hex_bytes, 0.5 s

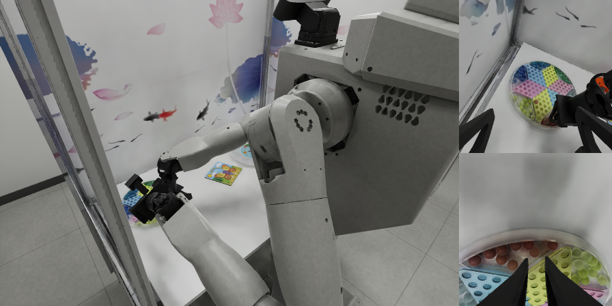R -252 789 747, -6 99 -12, -52 -13 -84, 18. L -284 600 609, -60 46 65, 56 -34 76, 89. Camera 830, 0 56 83, 100 0 0

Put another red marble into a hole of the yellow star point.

8028048257FF802800C9F800800800800800800009
